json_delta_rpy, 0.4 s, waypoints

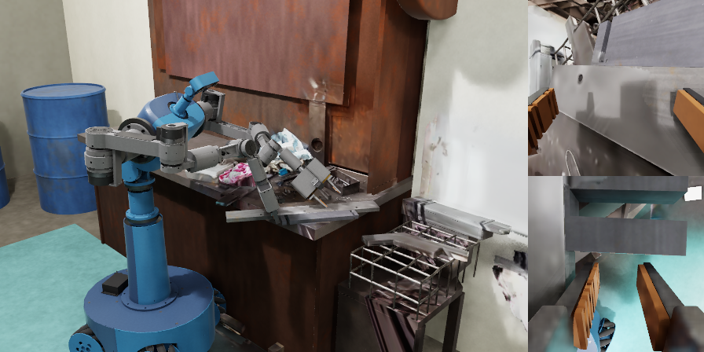R 473 -51 14, 29 17 -94, 50 -86 0, 22. L 636 112 55, 78 -3 -63, -54 -53 -65, 67. Camera 995 -1614 780, -32 88 -34, 94 34 0

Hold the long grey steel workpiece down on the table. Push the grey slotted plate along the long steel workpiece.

{"right": {"position": {"x": 2.0, "y": 1.1, "z": 0.2}, "rotation": {"roll": 0.0, "pitch": 0.0, "yaw": 0.1}, "grip": 0.31}, "left": {"position": {"x": 0.0, "y": 1.2, "z": 2.6}, "rotation": {"roll": -0.1, "pitch": 1.0, "yaw": 0.2}, "grip": 1.00}}
